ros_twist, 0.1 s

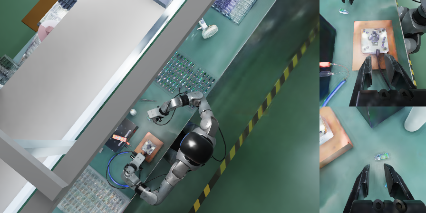R 285 -9 30, 23 59 -77, 84 -52 -14, 26. L 199 205 66, -3 -71 -70, -100 3 1, 22. Camera 164 82 1460, 9 -12 -99, -80 -60 0

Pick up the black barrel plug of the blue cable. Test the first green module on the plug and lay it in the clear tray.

right_twist: {linear: {x: 0.015, y: 0.016, z: -0.001}, angular: {x: -0.14, y: 0.18, z: -0.65}}
right_gripper: {position: 0.025}
left_twist: {linear: {x: 0.000, y: 0.000, z: 0.000}, angular: {x: 0.00, y: 0.00, z: 0.00}}
left_gripper: {position: 0.022}
